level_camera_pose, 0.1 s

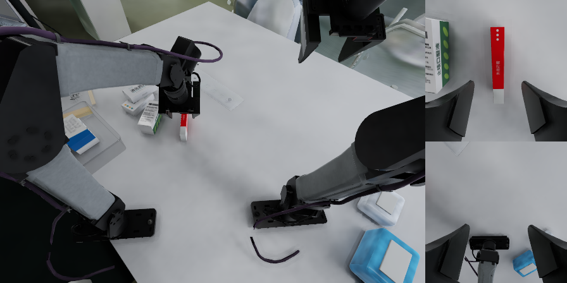R 246 234 372, -2 89 46, 100 0 5, 87. L -89 473 398, -1 89 46, 100 1 1, 70. Camera 552, 2 85 53, 100 -3 0
R561558343498589546600500505087 L478618350499589546600501501070

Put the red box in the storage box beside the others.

L478623348498589545600501502055
